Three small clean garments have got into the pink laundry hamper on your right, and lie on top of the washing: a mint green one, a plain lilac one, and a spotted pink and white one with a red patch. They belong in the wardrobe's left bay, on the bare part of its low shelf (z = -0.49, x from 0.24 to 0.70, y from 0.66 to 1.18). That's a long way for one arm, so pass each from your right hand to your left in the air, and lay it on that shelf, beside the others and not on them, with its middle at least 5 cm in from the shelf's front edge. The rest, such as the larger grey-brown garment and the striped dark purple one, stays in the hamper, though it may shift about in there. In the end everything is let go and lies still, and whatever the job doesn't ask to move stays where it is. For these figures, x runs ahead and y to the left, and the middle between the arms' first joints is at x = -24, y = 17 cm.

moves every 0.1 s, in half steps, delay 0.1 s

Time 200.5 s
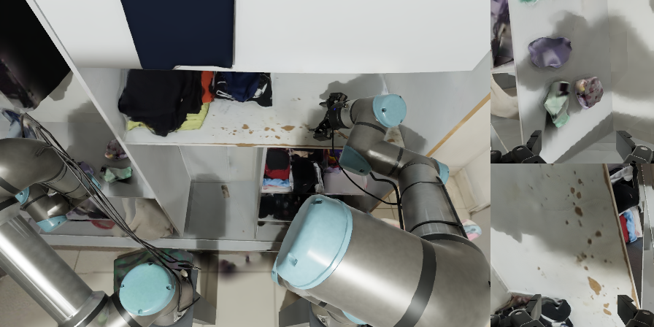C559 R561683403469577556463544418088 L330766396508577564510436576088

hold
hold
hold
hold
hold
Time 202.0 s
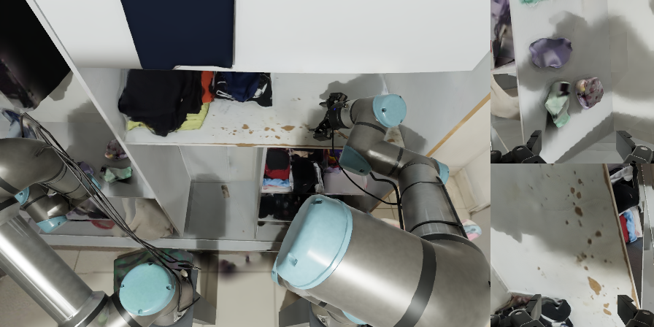C559 R561683403469577556463544418088 L330765396508577564510436576088

done
